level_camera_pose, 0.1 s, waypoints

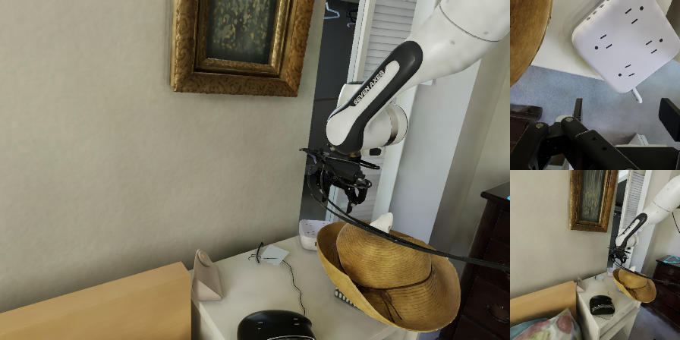R 255 397 829, 1 99 13, -74 -8 67, 75. Camera 503, 2 34 94, 100 -6 0
R564599457501599513426492567075

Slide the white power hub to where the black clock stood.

R563603462500599511427492568075
